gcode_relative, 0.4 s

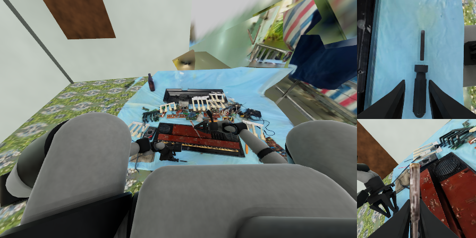R 476 -58 149, 11 98 -19, 80 -20 -57, 11. L 325 85 35, -9 -53 -84, -99 11 3, 31. Base. Camera 62 59 662, 69 -1 -72, -1 -100 0

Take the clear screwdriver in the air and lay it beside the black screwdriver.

T1 G91 G1 X-14.9 Y29.4 Z19.0 A13.6 B6.0 C-4.8 S0.0
T2 G91 G1 X12.3 Y-1.4 Z37.6 A-12.1 B8.5 C6.4 S32.5
